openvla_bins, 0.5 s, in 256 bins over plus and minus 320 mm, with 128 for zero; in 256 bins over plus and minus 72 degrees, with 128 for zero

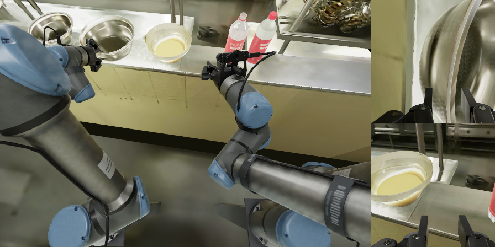R 101 -213 640, -19 -62 76, 98 -15 12, 31. L -404 -327 848, 4 -39 92, 3 -92 -39, 30. Camera 750, -1 -39 -92

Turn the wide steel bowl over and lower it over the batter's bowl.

128 128 128 128 128 128 87 128 128 128 128 128 128 0
